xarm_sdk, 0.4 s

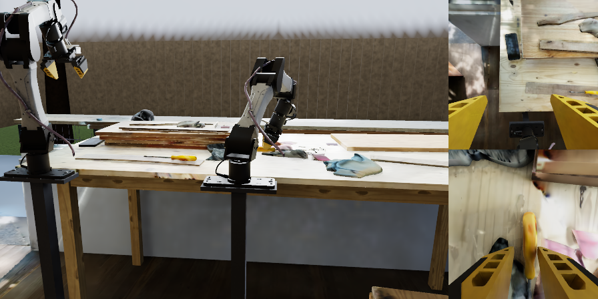R 435 -369 27, -8 40 -91, 99 10 -4, 32. L 278 354 305, 47 -1 -88, 2 -100 2, 94. Camera -956 -406 326, 96 14 -22, 14 -99 0
right.set_servo_cartesian([435.0, -368.9, 27.0, -177.7, -24.0, 95.0])
right.set_gripper_position(293)
left.set_servo_cartesian([277.5, 354.4, 304.7, 178.5, -27.8, 1.8])
left.set_gripper_position(850)

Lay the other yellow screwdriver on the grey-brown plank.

right.set_servo_cartesian([436.3, -368.6, 6.6, -178.8, -24.2, 96.0])
right.set_gripper_position(253)
left.set_servo_cartesian([277.6, 354.4, 304.9, 178.5, -27.8, 1.7])
